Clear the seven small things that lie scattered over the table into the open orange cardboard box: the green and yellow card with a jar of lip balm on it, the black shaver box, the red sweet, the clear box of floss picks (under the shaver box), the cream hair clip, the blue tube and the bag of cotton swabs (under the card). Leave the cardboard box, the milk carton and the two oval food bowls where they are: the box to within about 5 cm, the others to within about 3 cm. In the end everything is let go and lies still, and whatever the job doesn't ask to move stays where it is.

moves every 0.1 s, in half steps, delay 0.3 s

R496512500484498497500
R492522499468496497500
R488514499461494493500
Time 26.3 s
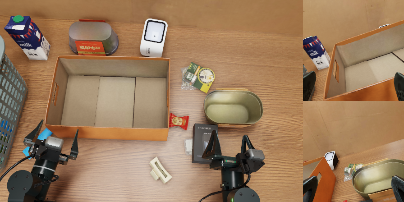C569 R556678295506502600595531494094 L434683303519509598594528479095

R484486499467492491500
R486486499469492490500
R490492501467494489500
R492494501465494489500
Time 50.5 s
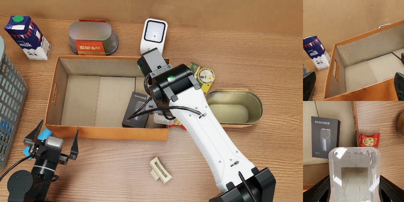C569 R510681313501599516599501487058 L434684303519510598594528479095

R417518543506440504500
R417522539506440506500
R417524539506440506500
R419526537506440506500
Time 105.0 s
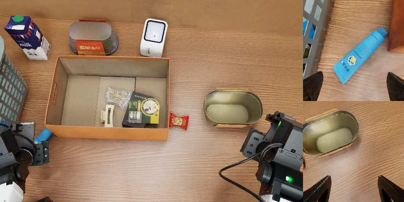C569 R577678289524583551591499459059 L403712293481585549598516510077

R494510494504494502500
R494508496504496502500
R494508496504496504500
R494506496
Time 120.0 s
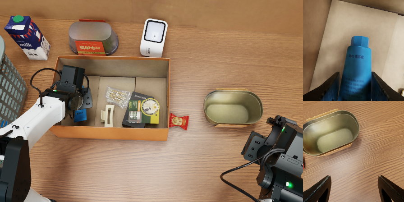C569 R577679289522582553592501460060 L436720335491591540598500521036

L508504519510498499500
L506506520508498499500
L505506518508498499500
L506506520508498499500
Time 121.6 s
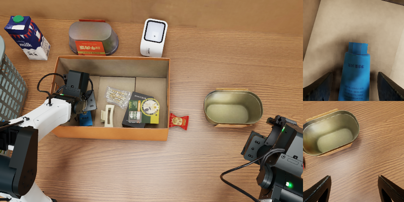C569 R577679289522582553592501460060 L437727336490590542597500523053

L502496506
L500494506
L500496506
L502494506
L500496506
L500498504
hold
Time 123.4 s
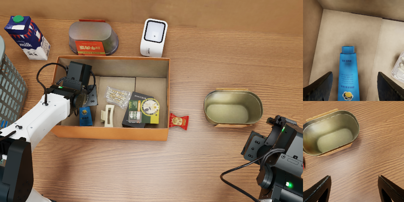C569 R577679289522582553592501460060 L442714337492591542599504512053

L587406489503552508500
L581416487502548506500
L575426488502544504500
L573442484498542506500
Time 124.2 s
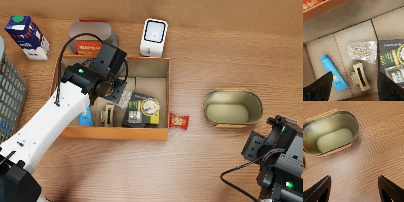C569 R577679289522582553592501460060 L469687334501592540592515463053

L583478479496544506500
L582486475494546506500
L584490477494546506500
L584494475496546506500
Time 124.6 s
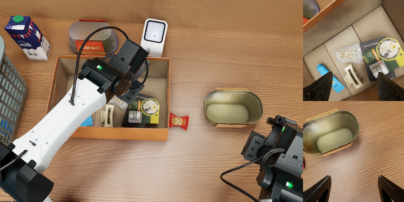C569 R577679289522582553592501460060 L482682332505592538581518445053

L586498473496546506500
L584504471496546506508
L584508473496548506508
L582520471497548508500
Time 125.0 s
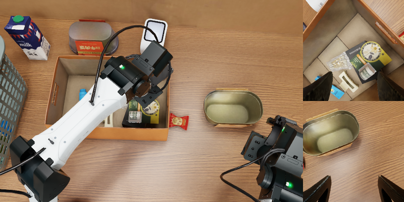C569 R577679289522582553592501460060 L495680329509593535566521428053

L580526472497550510500
L574540470495550512500
L568548473495550514500
L558560473493546517500
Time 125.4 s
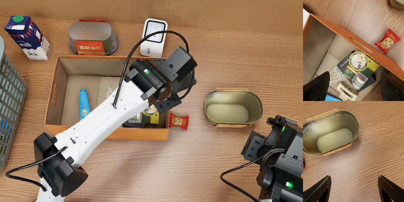C569 R577679289522582553592501460060 L508680327512593533550523416060

L550566474491544517500
L542572475489542517500
L536572475489540517500
L522552480491530511500
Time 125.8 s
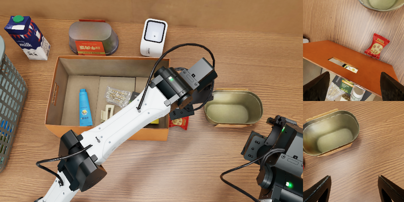C569 R577679289522582553592501460060 L521689323512595529524525406060

L519546480491526509500
L517540485491524507500
L517544485491522507500
L515542483491520507500
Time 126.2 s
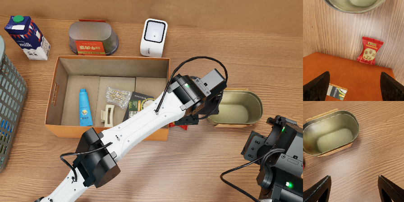C569 R577679289522582553592501460060 L526700321507597524506523403060

L513534481491518507500
L513526485492516505500
L511522485492514503500
L509524485492512503500
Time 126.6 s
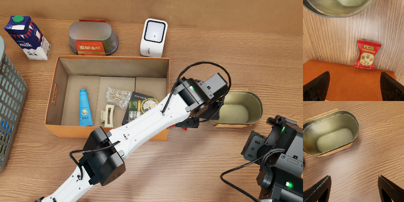C569 R577679289522582553592501460060 L528706320505598521497521402060

L507522485492512503500
L509524485492512503500
L509522485492510501500
L507516487492508501500
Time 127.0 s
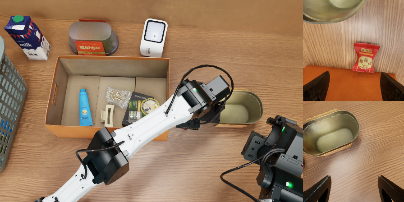C569 R577679289522582553592501460060 L529709319503598520491520402060

L505510488494506498500
L505508488494506498500
L503510488494504500500
L503510486492504501500
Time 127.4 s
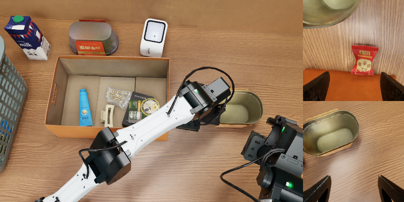C569 R577679289522582553592501460060 L529711319503598519488519403060

L501508488494504500500
L501508492
L500506496
L498504498
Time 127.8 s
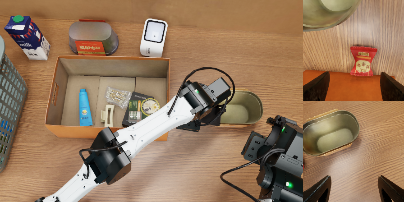C569 R577679289522582553592501460060 L530711318503598518487518402060

L498504498
L498504500
L498504500
L498504500
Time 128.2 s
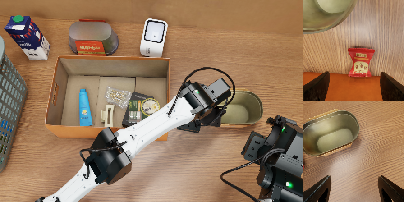C569 R577679289522582553592501460060 L530711318504599516486517402060

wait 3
L494516498500498498506
L488530497502498496506
L482536495
L486504501505498490500
L495476508509498483500
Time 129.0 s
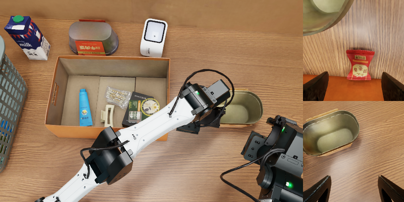C569 R577679289522582553592501460060 L530717317502599515486516402065

L499470514507498483500
L499474514505498488500
L501478514505500490500
L499480514505498490500
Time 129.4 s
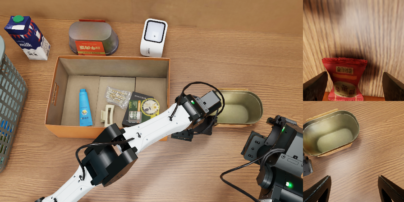C569 R577679289522582553592501460060 L527728315502599514485515402066

L499478516505498490500
L499484516505498492500
L499490518503496492500
L499496518504496494500
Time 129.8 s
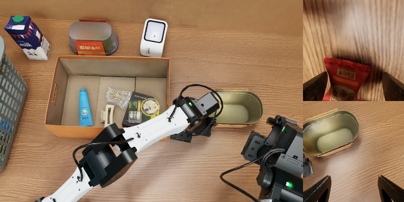C569 R577679289522582553592501460060 L527729314504599515485515402066

L497496518504496494500
L497496518504496494500
L495496516502496496500
L495496514502496496495
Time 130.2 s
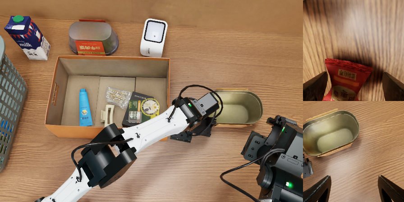C569 R577679289522582553592501460060 L527729315505599516484516403066

L495496516502496496495
L493496517502496496490
L493496517502496496490
L491496515502496498490
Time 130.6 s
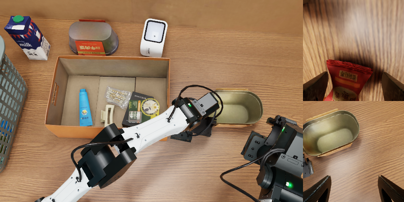C569 R577679289522582553592501460060 L528729315506599516484517403063

L489496515502496500490
L491496515502496500490
L491494513504496500490
L493494511504496500490
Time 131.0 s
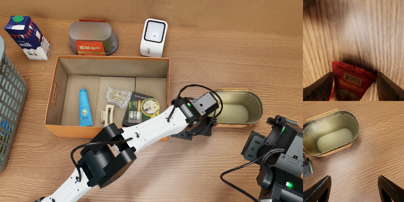C569 R577679289522582553592501460060 L528730315508599515485516403051

L493494509504498502495
L493494509502498502495
L493496509502498502495
L493494509502498502505
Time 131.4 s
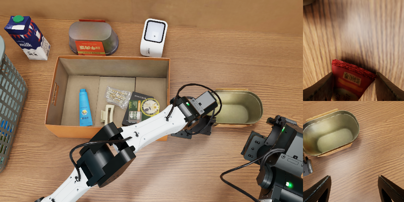C569 R577679289522582553592501460060 L528730315509598515486516402048

L493496507
L494496506
L494496506
L494496506
L494496506
L496496506
L498496504
L500496504
L502496500
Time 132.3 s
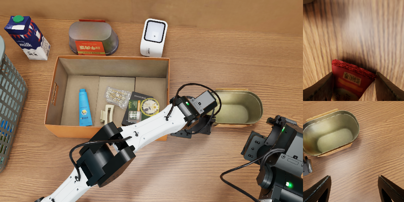C569 R577679289522582554592501460060 L528730316508598516486517402048

L502496500
L502496500
L502496500
L502496500
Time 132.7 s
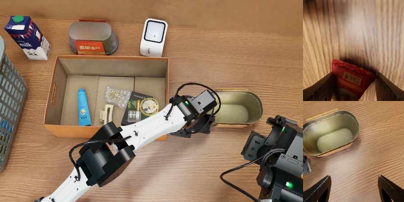C569 R577679289522582554592501460060 L527730317508598516486517402048

L502496500
L502496500
L502496500
L504496500
L502496500
L502496500
L502496500
L502496500
L502496500
L502496500
L502496500500500498521
L502496500500500498521
L506498498500500498512
L515500487
L519500482498504496500
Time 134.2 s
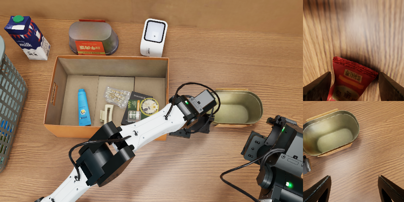C569 R577679289522582554592501460060 L526729317507598517486518403057

L515500487
L515500487
L513500489
L513500489
L509500493
L506500498
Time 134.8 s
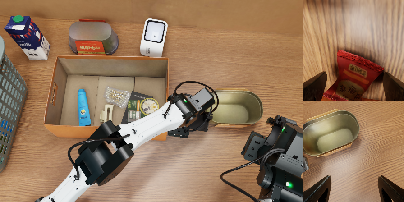C569 R577679289522582554592501460060 L525729318505598518488518402068

hold
hold
hold
hold
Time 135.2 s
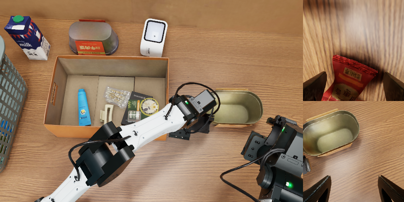C569 R577679289522582554592501460060 L526729317506598517487518402068

hold
L502492504510508505500
L506484506523516512500
L506478506530524518500
L503474510532528522500
L495474516530526524500
L492474523528524526500
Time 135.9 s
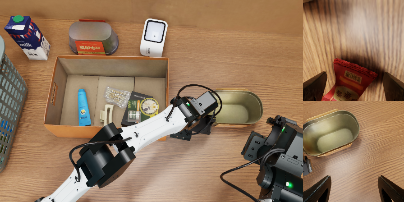C569 R577679289522582554592501460060 L528729317506598521483521404068

L492476523524522528500
L487486517520520530500
L483506513515520533500
L477526512507518538500
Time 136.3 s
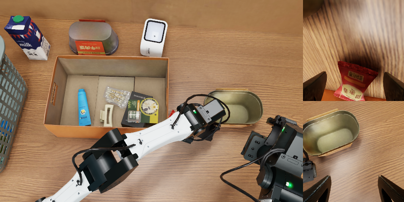C569 R577679289522582554592501460060 L529725317501595532469531410068

L473544510501514540500
L471552508497512540500
L474548506499510532500
L479544508496508528500
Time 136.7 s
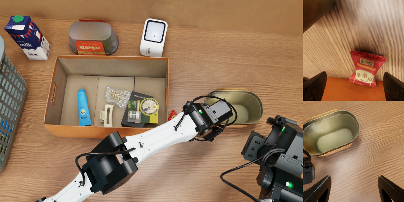C569 R577679289522582554592501460060 L529720319494592538459532415068

L478542506494506529500
L476548506492506531500
L476550506494506527500
L480546506498504520500
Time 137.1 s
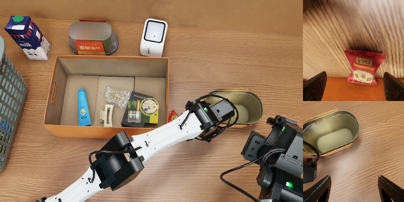C569 R577679289522582554592501460060 L528722320485592536453525416068

L480536506499504516500
L480532506499504516500
L478532504499504516500
L480534504499502514500
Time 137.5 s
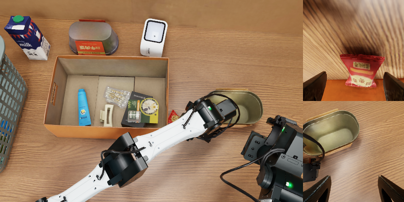C569 R577679289522582554592501460060 L527724320479592534450520416068

L480532502497502514500
L484526501497502510500
L492514503
L498496504
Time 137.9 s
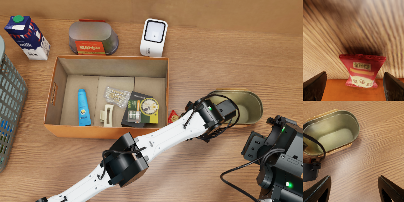C569 R577679289522582554592501460060 L526726320477591534449519416068

L498496502
hold
hold
hold
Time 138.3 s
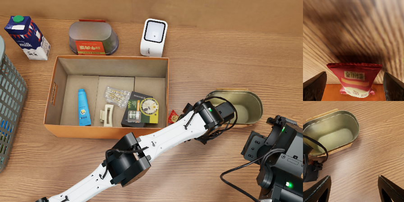C569 R577679289522582554592501460060 L525729320474590534447515417068

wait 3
L500498500500498500495
L500496500500498500495
L502496502502500498490
L504496502502500498490
L500498500500500498490
L500496500500500500490
L500494500500500500490
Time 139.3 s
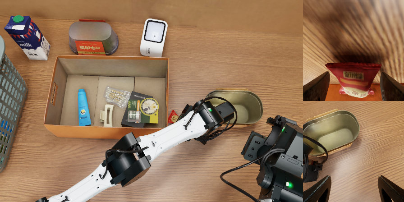C569 R577679289522582554592501460060 L525729320473590533447515417058

L502494502500500498490
L502494502502500498490
L502494502502500498490
L500494500500500500490
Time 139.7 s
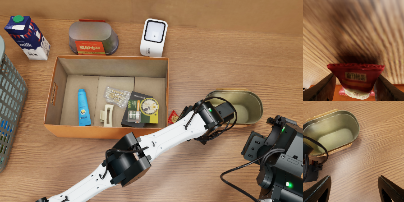C569 R577679289522582554592501460060 L525729320473590533447515417043

L500494500500500498490
L502494500500500498495
L500494500500500500495
L500496500500500498495
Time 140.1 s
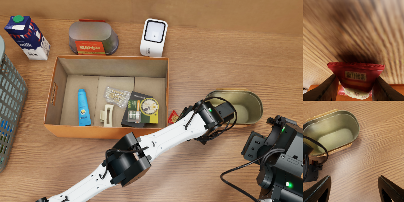C569 R577679289522582554592501460060 L525729320473590534447515417038

L502496502500500498505
L500496500
hold
L502496502
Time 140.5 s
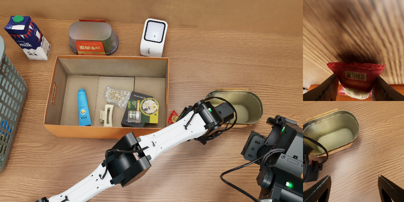C569 R577679289522582554592501460060 L524729320473590534447515417038

L504496502
L504496500
L502498500
hold
hold
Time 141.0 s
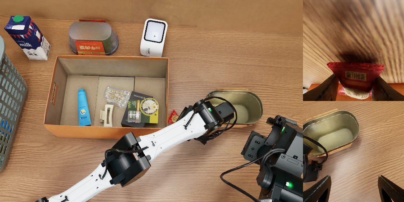C569 R577679289522582554592501460060 L525728320474590534447516417038

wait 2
L503484492504500496500
L507466483507500489500
L513430483509498485500
L519400486509498483500
L525380488506502477500
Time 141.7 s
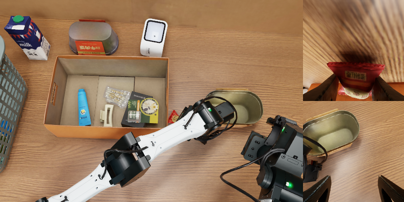C569 R577679289522582554592501460060 L525728319475591534447516417038

L535370491504508472500
L532356495501514466500
L526350500501522464500
L508358503501528468500
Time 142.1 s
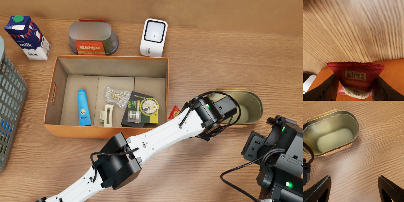C569 R577679289522582554592501460060 L526713320482591537450524417038

L491368511502530472500
L469402518499528482500
L453440516494528494500
L441486517488524503500
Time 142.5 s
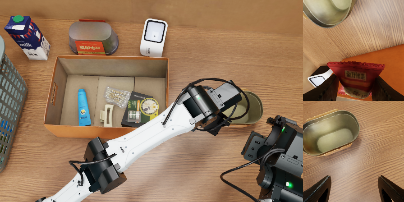C569 R577679289522582554592501460060 L529688320504592540448536422038

L435512517485524509500
L433524519485520511500
L435528519485520509500
L439536519485518509500
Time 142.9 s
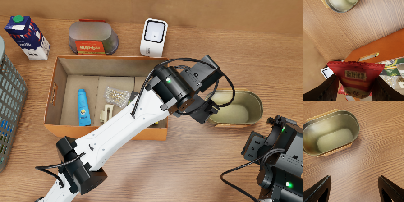C569 R577679289522582554592501460060 L522675324513591539444539427037

L441540519485518509500
L445548518485516507500
L447554518485516507500
L451560516487516507500
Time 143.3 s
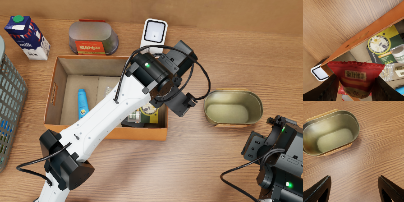C569 R577679289522582554592501460060 L507680329510595529437529428037

L453564514486516505500
L459568511488516505500
L463570509488516505500
L468574507490514503500
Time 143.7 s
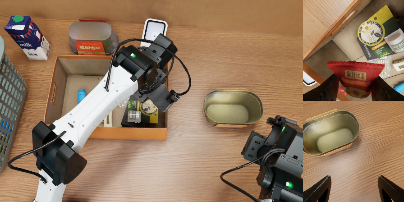C569 R577679289522582554592501460060 L497688334507597522432521429037

L476574502492514501500
L484558497494512500500
L491550493494510500500
L499544492496508500500
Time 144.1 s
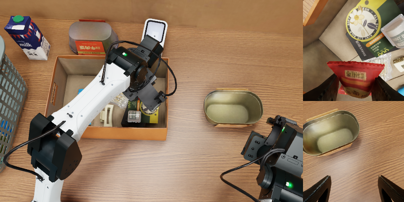C569 R577679289522582554592501460060 L490699337506598518429517432037

L499544492496508500500
L497542492496506500500
L497536492496504500500
L497534490
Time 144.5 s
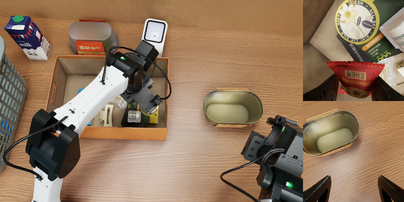C569 R577679289522582554592501460060 L489706338506598517426516435037

L497534490
L499534490
L499534490
L499534492
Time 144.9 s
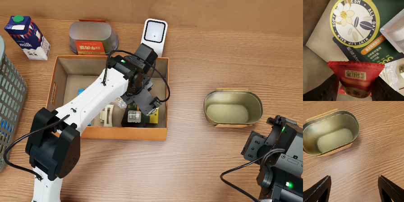C569 R577679289522582554592501460060 L489710338507598517425516436037

L499532490494502500500
L499528490494502500500
L497526490494502500518
L497524490494502502518
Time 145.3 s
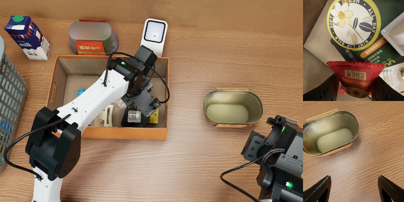C569 R577679289522582554592501460060 L489712338507598518425517436037

L497524490494502502510
L499522490494502502500
L499522492
L500518494
